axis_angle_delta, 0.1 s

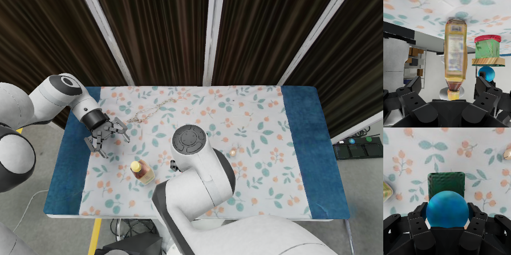R 369 25 147, 1 0 -100, 13 -99 1, 61. L 405 308 147, -63 -73 -27, 76 -64 -5, 85. Camera 231 -10 864, 38 8 -92, 15 -99 -3

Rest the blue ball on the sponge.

right position: 0.0 0.0 0.0; rotation: -0.63 -0.78 -0.02 0.1; gripper: 8.5
left position: 0.0 0.0 0.0
